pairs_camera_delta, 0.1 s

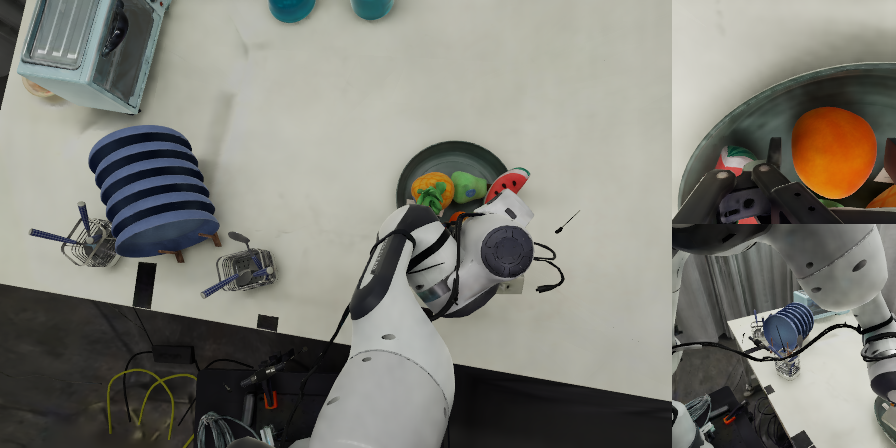R 272 6 864, 14 -9 99, -99 -2 14, 68. Camera 926, -15 -12 -98

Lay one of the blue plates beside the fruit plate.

position x=-6 y=-3 z=-31 rotation rx=-0.1 ry=+0.0 rz=+0.0 grip=-3
